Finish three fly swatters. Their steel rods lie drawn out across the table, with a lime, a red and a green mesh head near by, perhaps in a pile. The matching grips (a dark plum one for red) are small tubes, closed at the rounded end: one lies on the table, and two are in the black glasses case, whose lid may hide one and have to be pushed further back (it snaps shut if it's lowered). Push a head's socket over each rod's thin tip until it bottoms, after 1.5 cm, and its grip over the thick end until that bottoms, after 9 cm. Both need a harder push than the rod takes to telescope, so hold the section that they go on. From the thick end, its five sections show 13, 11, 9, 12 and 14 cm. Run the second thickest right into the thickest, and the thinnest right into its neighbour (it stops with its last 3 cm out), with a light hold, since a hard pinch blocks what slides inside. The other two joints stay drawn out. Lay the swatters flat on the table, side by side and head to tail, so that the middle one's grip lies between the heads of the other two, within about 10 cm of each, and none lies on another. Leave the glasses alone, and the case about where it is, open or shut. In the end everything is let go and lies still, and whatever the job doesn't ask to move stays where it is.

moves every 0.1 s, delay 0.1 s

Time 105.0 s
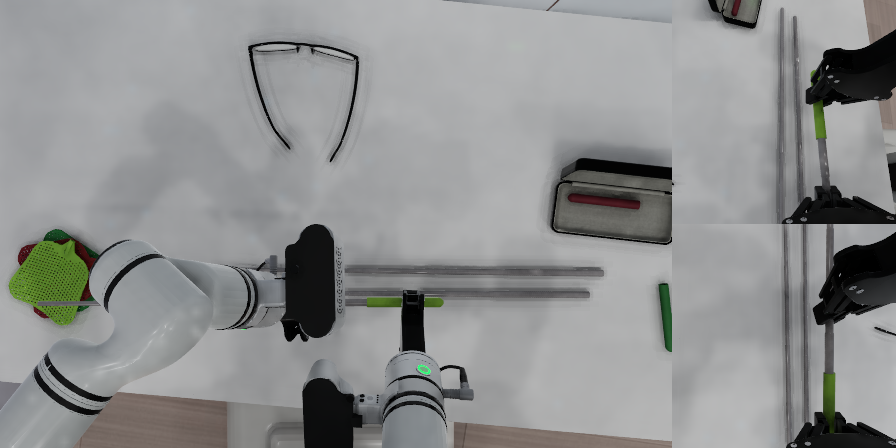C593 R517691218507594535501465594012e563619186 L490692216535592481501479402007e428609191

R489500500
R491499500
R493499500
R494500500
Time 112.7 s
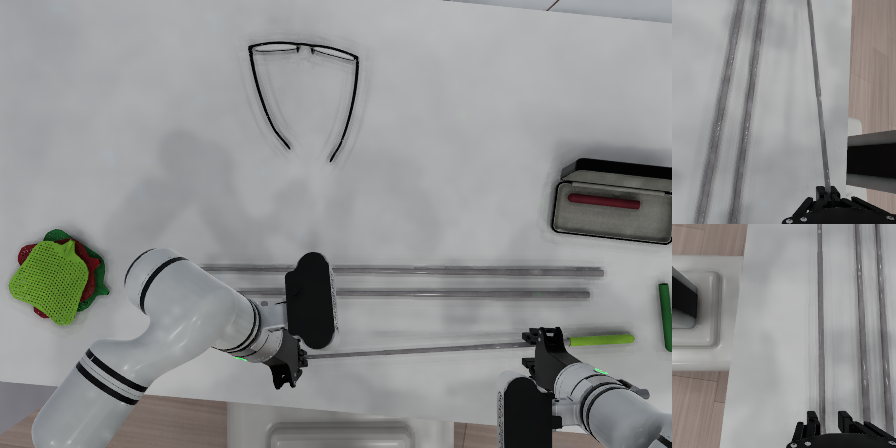C593 R555703200492600503499497600027e602609166 L483703195525588459509455411004e433614188

R440493501503498503500
R440492500502498503500
R439492500502498504500
R439492500502498504500
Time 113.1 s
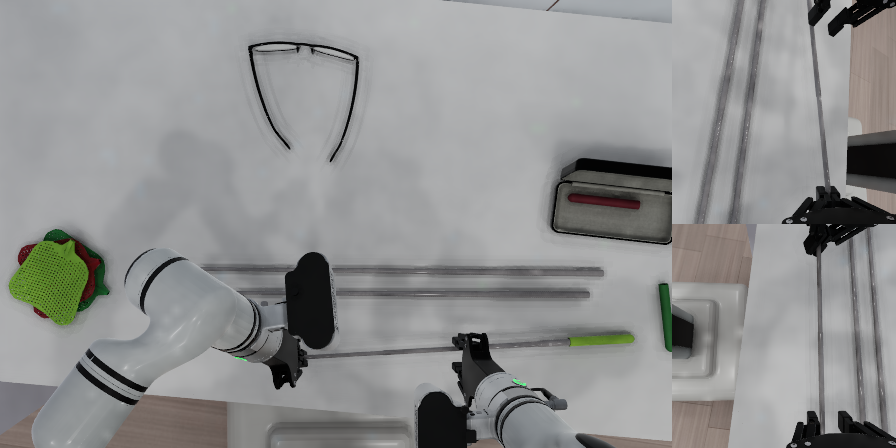C593 R531700199487599506499493600027e590617173 L483703195525588459509455411004e433614188

R440492500502499503500
R443494500503499502500e454515513
R446495499503498502500e455513509
R459501499
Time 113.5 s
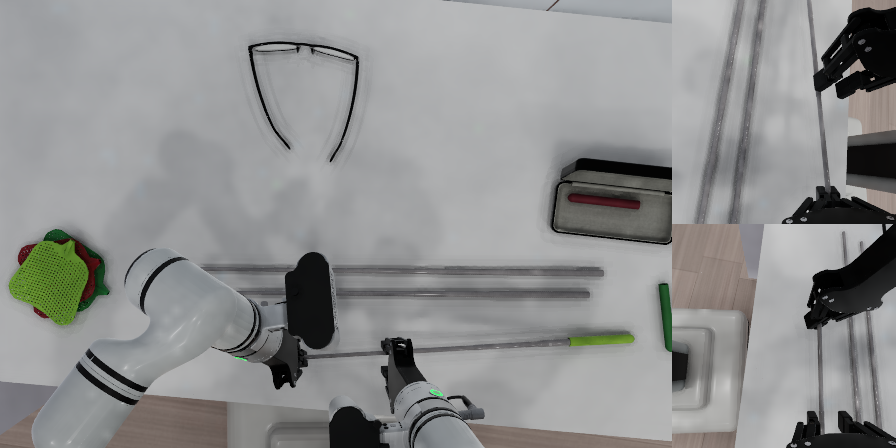C593 R508698198483598509499490600027e574622179 L483703195525588459509455411004e433614188

R472506501 Le498496503
R485511502 Le498496503
R489513501 L499499502
R494510501
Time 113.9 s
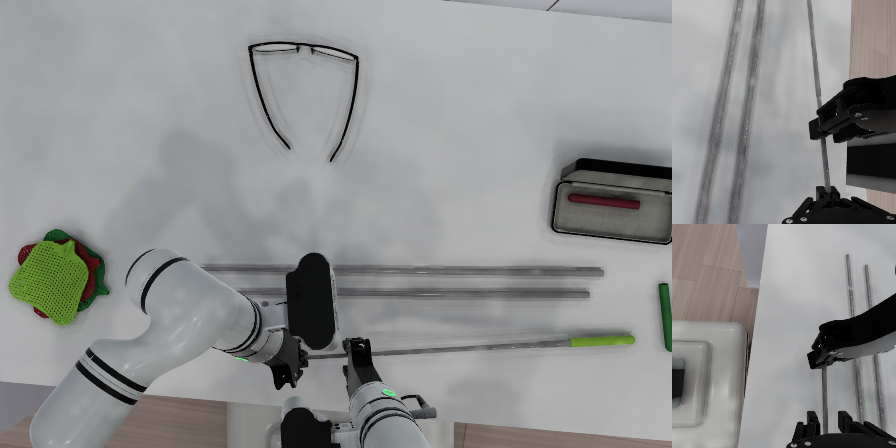C593 R498700198482598510498490599027e564624180 L483703195525588459508455411004e433613189

R495506501e500495505
R497503501e502494506
hold
hold
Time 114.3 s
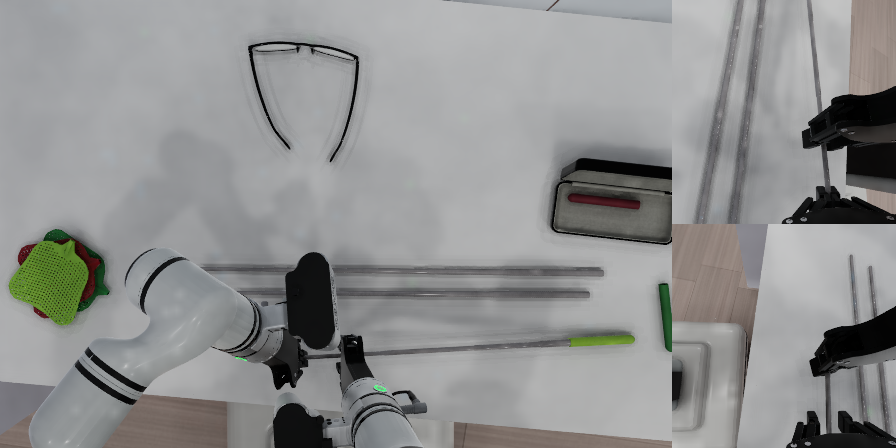C593 R496703198482598510498490599027e563624181 L483703195525587458508455411004e433613189

hold
hold
hold
R501501500500500501473
R501501500500500501473
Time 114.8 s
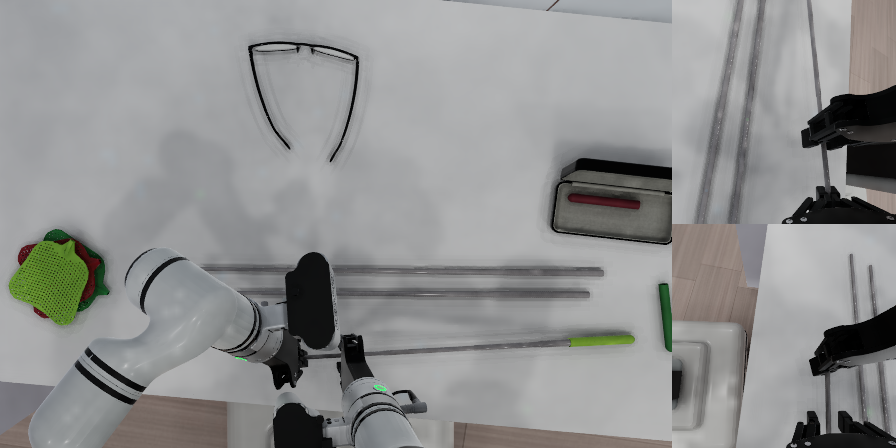C593 R497703198482598510498489599022e563624181 L483703195525587458508455411004e433613189

R501501499500500500484
hold
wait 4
L499500500500500500516
L499500500500500500516
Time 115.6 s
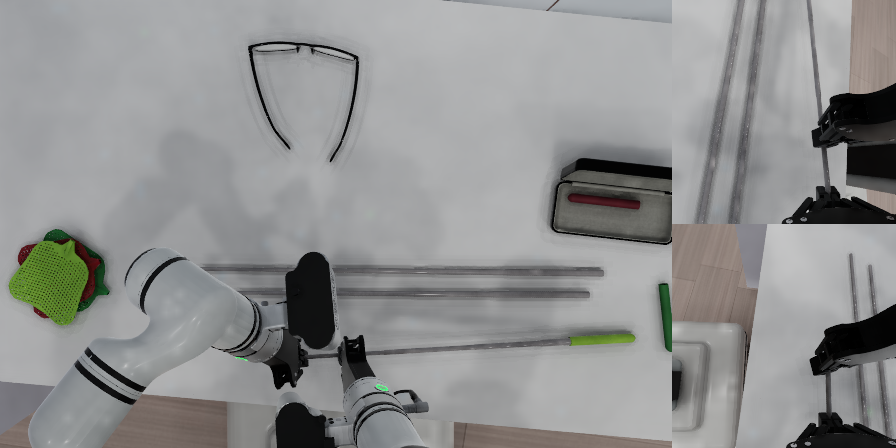C593 R497703198482598510498489599004e564624181 L483703195525588459509455411005e433613189

L500500500500500500514
hold
hold
hold
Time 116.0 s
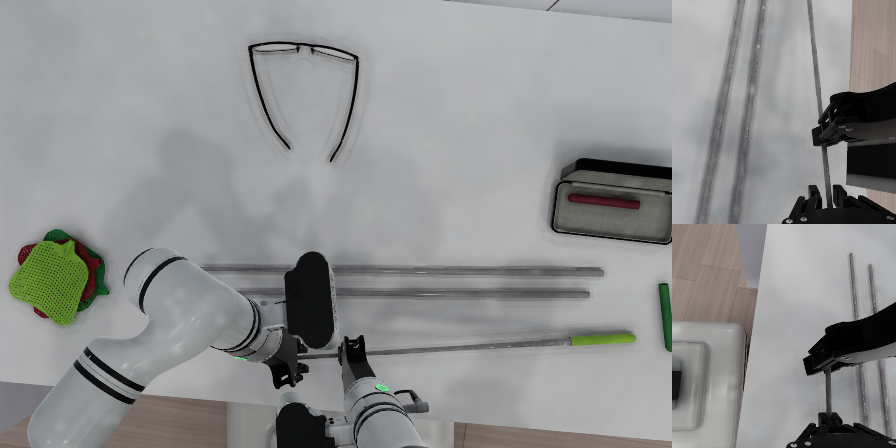C593 R497703198482598510498489599004e564624181 L483703195525588459509455411019e432613189

hold
L497499501
L493497501
L483492503
L476488505
L468488509501496501500
L464490511503494502500
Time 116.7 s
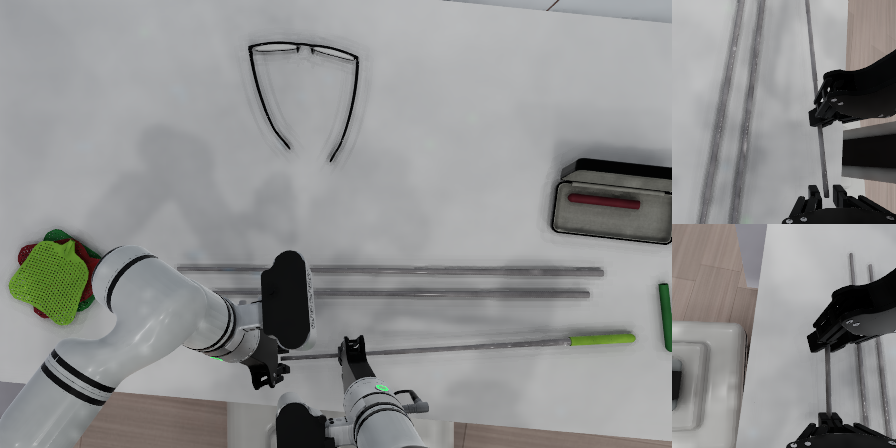C593 R497703198482598510498489599004e564624181 L475699196525588459509456411020e426612188

L455495515506489505500
L450498518508485507500
L445501520509483508500
L445501521509482507500
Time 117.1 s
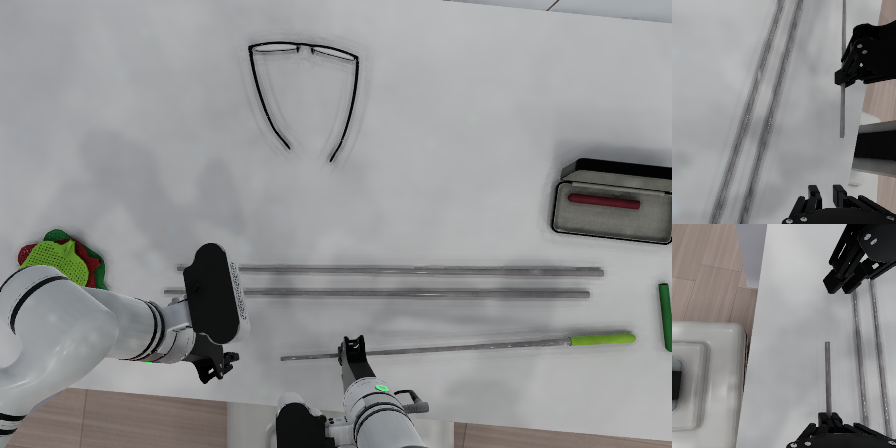C593 R497703198482598510498489599004e564624181 L458697201524593470527464411020e410610182

L445502521509481506500
L444501520510481506500
L444501519510481505500
L445501519510481504500e476499468
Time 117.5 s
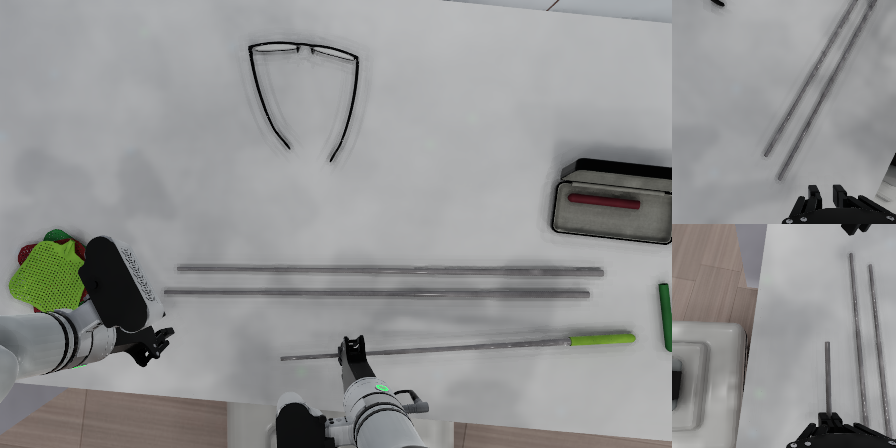C593 R497703198482598510498489599004e564624181 L436698209521597489553479418020e396607171

L445501519510481503500e480501468
L446502518510481502500
L445502518510481502500
L446502518509481501500
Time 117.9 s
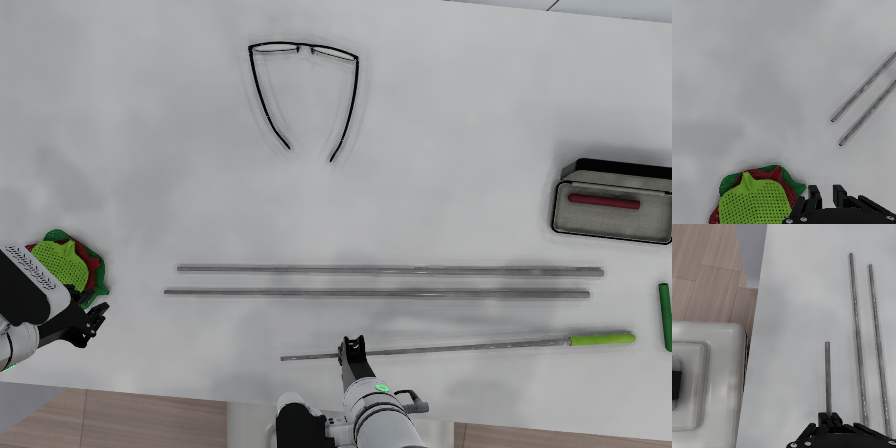C593 R497703198482598510498489599004e564624181 L414699216517598508574493433020e388607159

L456504515508484500500
L466506511506488500500
L483506505503494500500
L495506502
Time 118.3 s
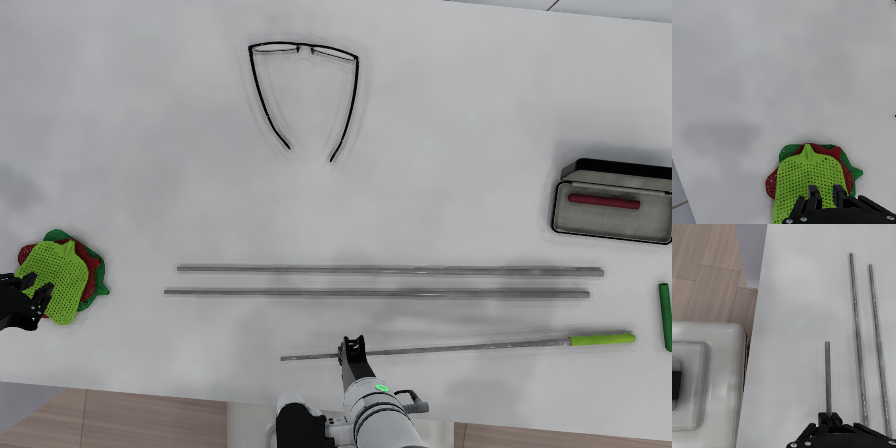C593 R497703198482598510498489599004e564624181 L397700221513597521586500448020e386607152

L501503501
hold
hold
hold
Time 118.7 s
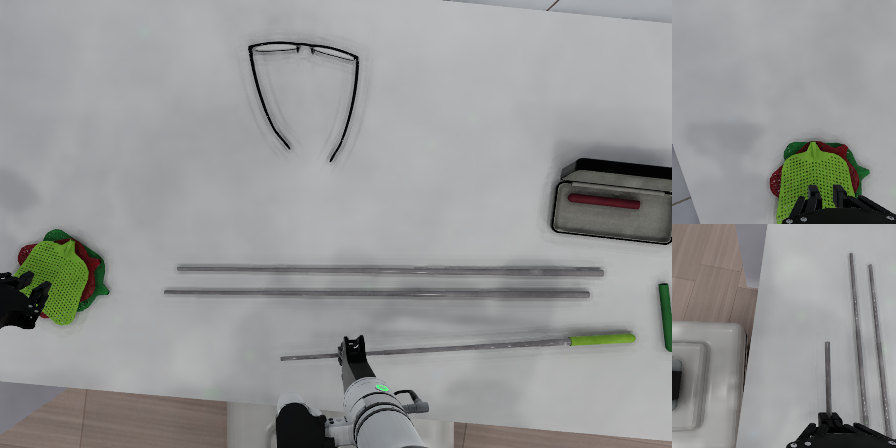C593 R497703198482598510498489599004e564624181 L396701221513597522586500449020e386608152

L503502504
L505504507
L510508515
L513512521
L516512524
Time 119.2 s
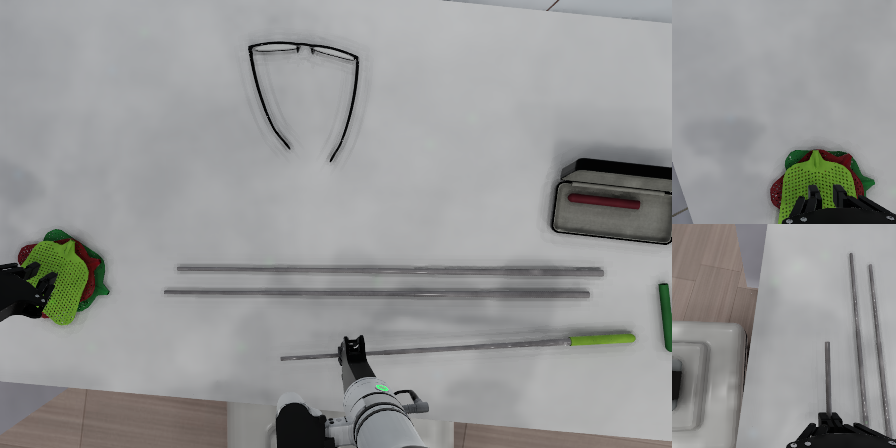C593 R497703198482598510498489599004e564624181 L398704225513597522586500450020e388609156

L516512523
L512509517
L510506512
L504503505
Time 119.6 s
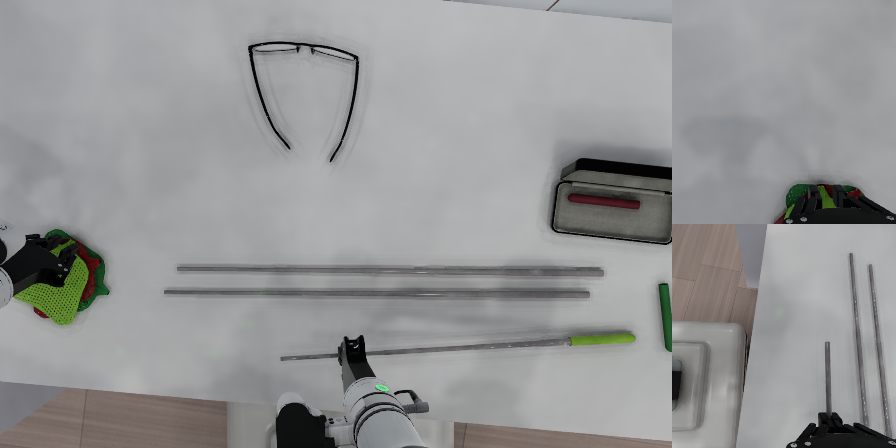C593 R497703198482598510498489599004e564624181 L403708233513597522586500449020e394611164

L502501502
hold
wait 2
L500502500501499500500
L501504500
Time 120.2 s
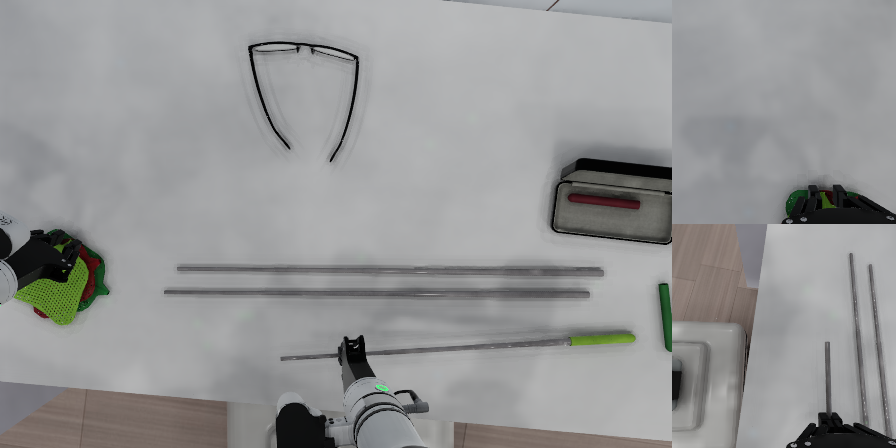C593 R497703198482598510498489599004e564624181 L403708234513597522586500449020e395612165

L501506500
L501507501
L501505501
L502503501
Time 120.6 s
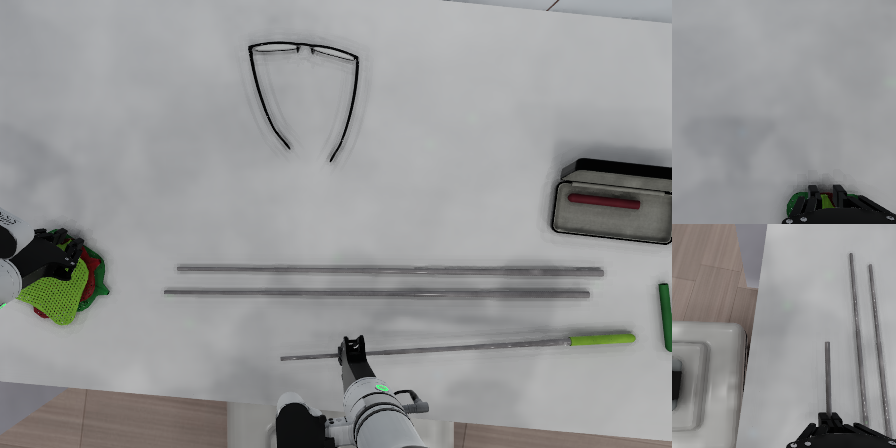C593 R497703198482598510498489599004e564624181 L403710235513597523587500450020e395613165

L501503501
L501503501
L501503500
L501502500
